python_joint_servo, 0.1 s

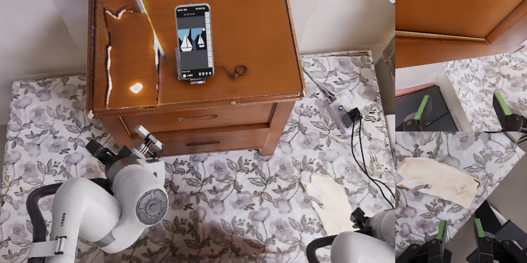R joints -21 -49 -2 -174 0 130 28, 266 -421 199, 10 -2 -100, -75 -66 -6, 40. L joints 12 -36 -31 -153 34 142 -2, 457 258 334, 53 47 -71, -38 -61 -69, 85. Camera 147 -17 1348, 34 4 -94, -1 -100 -4
right.servo_j([-0.373, -0.863, -0.028, -3.044, -0.007, 2.277, 0.496])
right.gripper.move(0.040)
left.servo_j([0.211, -0.632, -0.541, -2.678, 0.586, 2.477, -0.038])
left.gripper.move(0.085)

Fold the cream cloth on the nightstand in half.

right.servo_j([-0.421, -0.743, -0.018, -3.052, 0.008, 2.348, 0.582])
left.servo_j([0.297, -0.577, -0.686, -2.632, 0.737, 2.543, -0.145])
